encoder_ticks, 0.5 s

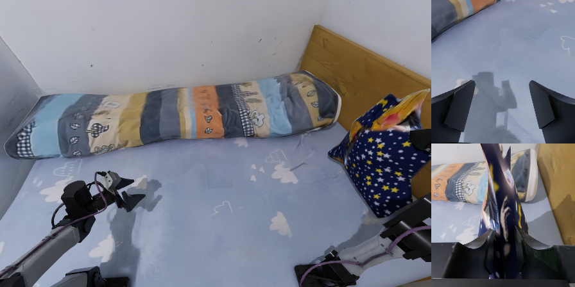R joints -62 99 102 -18 -73 -8, 337 -695 378, 98 20 -7, 19 -98 -11, 30. L joints 4 64 25 22 51 15, 311 297 141, 66 -73 -20, -74 -67 -2, 87. Camera -80 -4 812, 68 -4 -73, -5 -100 0
1337,3179,3210,1847,1214,1959,30,2097,2780,2328,2299,2628,2220,87

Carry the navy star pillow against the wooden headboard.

1265,3307,3361,1721,1165,1940,0,2097,2780,2328,2299,2628,2220,87
